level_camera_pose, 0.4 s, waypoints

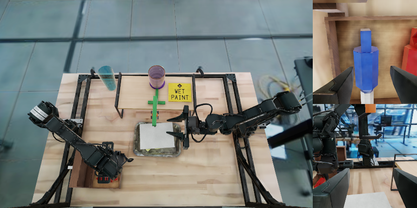R 48 790 258, -100 1 6, 6 0 100, 50. L -248 983 124, 0 100 1, 0 1 -100, 43. Camera 1038, -1 91 42, 100 1 0
R512698315400501506506500600050 L438746281500600501500501400043

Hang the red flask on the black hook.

L438744277500600501500501400044
